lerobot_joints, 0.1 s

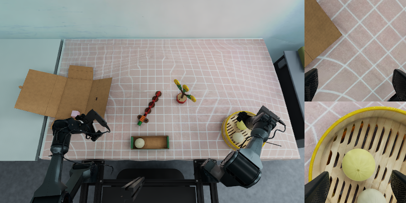R joints -45 83 -51 3 46 -2, 221 -504 108, 20 -19 -96, -68 -74 1, 73. L joints 5 61 -42 -14 63 55, 196 268 135, 18 -18 -97, -70 -71 0, 89. Camera 6 -21 1016, 35 0 -94, 0 -100 0
{"right_j1.pos": -44.8, "right_j2.pos": 82.6, "right_j3.pos": -51.0, "right_j4.pos": 3.1, "right_j5.pos": 46.1, "right_j6.pos": -2.5, "right_grip.pos": 74, "left_j1.pos": 4.7, "left_j2.pos": 61.3, "left_j3.pos": -41.5, "left_j4.pos": -14.2, "left_j5.pos": 63.2, "left_j6.pos": 54.9, "left_grip.pos": 90}

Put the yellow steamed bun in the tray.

{"right_j1.pos": -44.7, "right_j2.pos": 83.5, "right_j3.pos": -50.3, "right_j4.pos": 3.3, "right_j5.pos": 43.9, "right_j6.pos": -2.3, "right_grip.pos": 75, "left_j1.pos": 4.7, "left_j2.pos": 61.3, "left_j3.pos": -41.9, "left_j4.pos": -14.1, "left_j5.pos": 63.5, "left_j6.pos": 54.9, "left_grip.pos": 91}
